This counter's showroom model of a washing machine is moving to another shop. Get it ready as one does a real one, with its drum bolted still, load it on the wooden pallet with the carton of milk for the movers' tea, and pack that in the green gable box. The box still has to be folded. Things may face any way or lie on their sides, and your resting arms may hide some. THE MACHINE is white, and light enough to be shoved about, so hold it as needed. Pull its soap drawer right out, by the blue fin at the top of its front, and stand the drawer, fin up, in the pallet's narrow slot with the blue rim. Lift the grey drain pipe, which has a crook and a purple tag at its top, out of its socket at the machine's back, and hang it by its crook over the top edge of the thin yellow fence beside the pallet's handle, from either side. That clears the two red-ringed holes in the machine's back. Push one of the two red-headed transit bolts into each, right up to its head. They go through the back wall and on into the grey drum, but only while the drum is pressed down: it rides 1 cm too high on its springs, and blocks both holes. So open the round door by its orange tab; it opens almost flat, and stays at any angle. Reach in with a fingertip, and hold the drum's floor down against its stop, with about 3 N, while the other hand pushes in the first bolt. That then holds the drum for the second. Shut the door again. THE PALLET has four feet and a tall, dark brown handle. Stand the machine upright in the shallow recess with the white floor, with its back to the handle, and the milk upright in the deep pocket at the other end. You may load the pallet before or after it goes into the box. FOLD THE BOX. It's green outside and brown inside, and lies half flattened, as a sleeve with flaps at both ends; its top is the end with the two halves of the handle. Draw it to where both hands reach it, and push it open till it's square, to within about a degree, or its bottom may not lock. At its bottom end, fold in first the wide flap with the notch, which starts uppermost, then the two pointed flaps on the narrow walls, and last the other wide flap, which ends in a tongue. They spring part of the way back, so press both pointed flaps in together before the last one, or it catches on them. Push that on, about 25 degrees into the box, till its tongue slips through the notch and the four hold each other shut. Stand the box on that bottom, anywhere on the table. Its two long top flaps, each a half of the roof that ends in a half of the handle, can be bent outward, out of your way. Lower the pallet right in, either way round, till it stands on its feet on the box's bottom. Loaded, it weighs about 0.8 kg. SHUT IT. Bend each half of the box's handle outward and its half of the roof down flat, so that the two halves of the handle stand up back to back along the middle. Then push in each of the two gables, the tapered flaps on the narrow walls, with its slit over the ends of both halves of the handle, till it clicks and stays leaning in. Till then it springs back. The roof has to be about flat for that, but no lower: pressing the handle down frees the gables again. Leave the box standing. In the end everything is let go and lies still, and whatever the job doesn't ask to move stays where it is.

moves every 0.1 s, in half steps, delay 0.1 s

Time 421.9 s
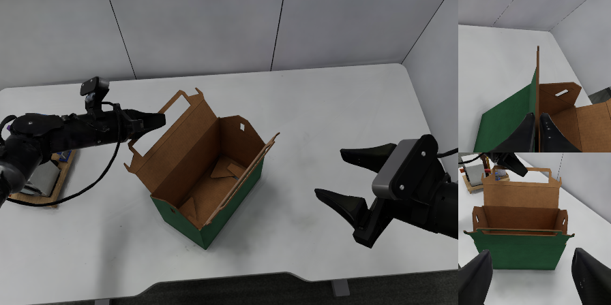C563 R533608299431550553558494581061 L467648346580542543559431458003

L496526506489504488498
L501516502495504494498
L504512498
L505510497
L505510497
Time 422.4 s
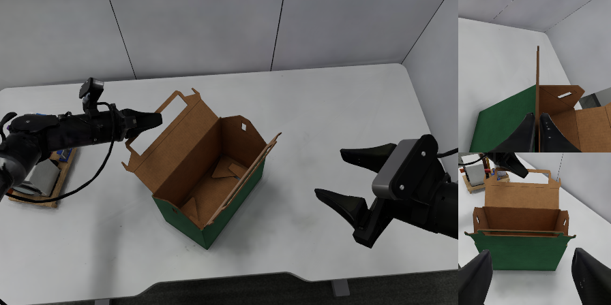C563 R533608299431550553558494581061 L466651348583538541554425461003

L505510497
L505510497
L505510497
L505510497
L505510497
L504510498
L503508496
L503504496
L503502496
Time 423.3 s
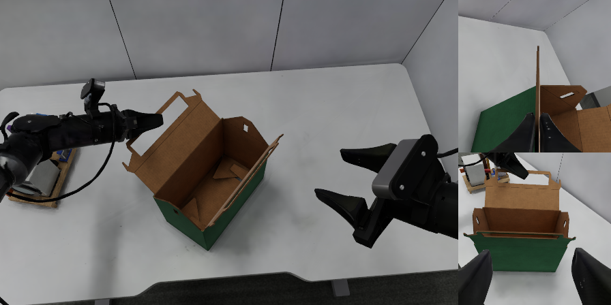C563 R533608299431550553558494581061 L466652348583538540553425461003

L503502496
L503502496
L501504497
L501502497
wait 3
L501502497498502501516
L502502499498502501516
L500502500500500500512
hold
L499496503
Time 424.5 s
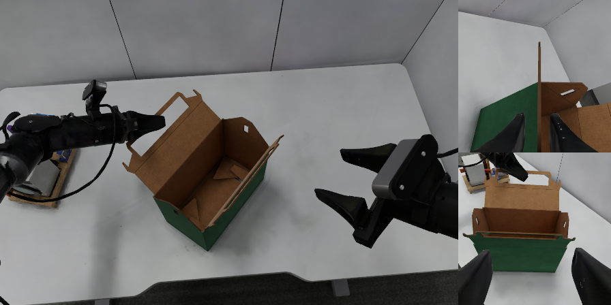C563 R533608299431550553558494581061 L466653347584539539553425461018

L499496503
L499496503
L488484511
L476472519
L457454526
L440444533501496502500
L414470521505488513500
L397496510507480523500
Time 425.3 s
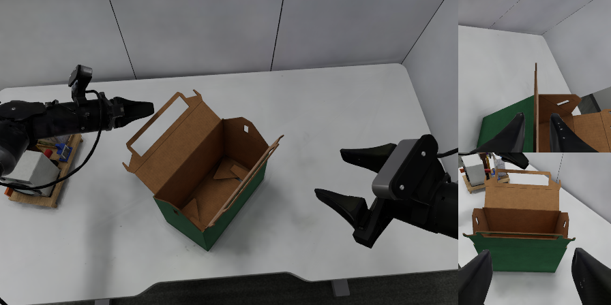C563 R533608299431550553558494581061 L460646352583538541553425461018

L380520498511476535500
L372530491514474540500
L368536487515474544509
L367538485515474546509
L366536483513474547510
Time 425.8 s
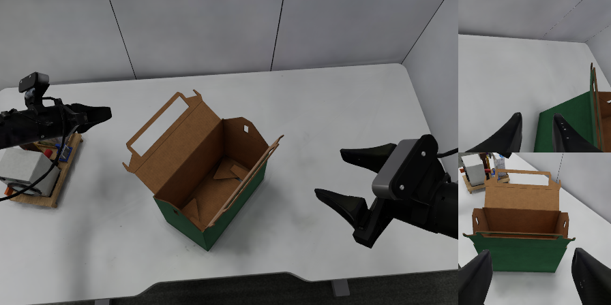C563 R533608299431550553558494581061 L433652350564553556576444466026

L365536481511476548507
L366536479509478549509
L367534476507478550506
L366534474505480549508
L364532470503482550506
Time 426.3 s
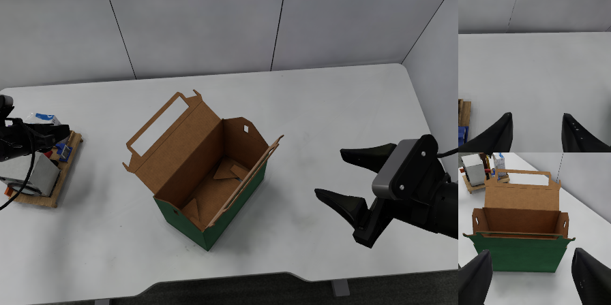C563 R533608299431550553558494581061 L407660346537566566593473475039

L373530470501484547500
L382528470500486545500
L407518476498488535500
L427512481498492528500
L455504487499494516500
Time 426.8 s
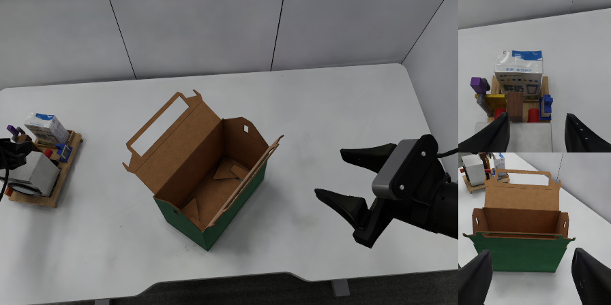C563 R533608299431550553558494581061 L387667341515573567598497482042

L474500493501496511500
L484500495501496506500
L487498496500496504500
L487498497500496504500
L487496497500496504500
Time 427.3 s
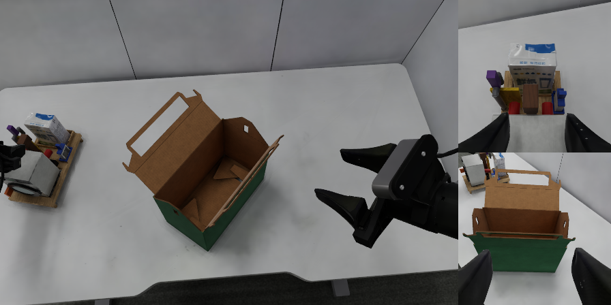C563 R533608299431550553558494581061 L385667340513573567598500482042

L487496497502496504500
L487496497502496504500
L487496497502496504500
L488496499502494504500
L490496498502494504500
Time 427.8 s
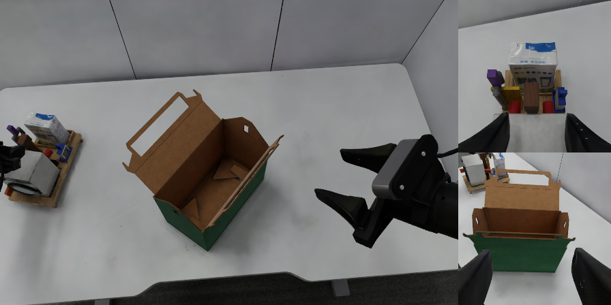C563 R533608299431550553558494581061 L385667340512574567598500482042

L490496498
L490494498
L488492499
L488492499
L492510515
L497522529
